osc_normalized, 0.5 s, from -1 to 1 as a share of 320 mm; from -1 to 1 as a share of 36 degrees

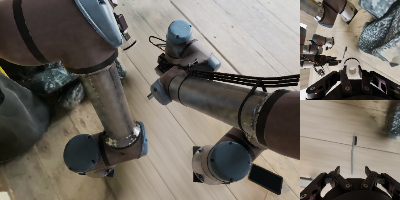R 361 -58 54, 0 0 -100, 67 74 0, 87. L 488 151 147, -46 -54 -71, 32 64 -70, 43. Camera -43 -3 859, 34 4 -94, 6 -100 -2

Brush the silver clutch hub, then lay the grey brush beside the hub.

[0.002, 0.001, 0.000, 0.000, 0.000, 0.004, -0.95, 0.000, 0.000, 0.000, 0.000, 0.000, 0.000, 0.93]
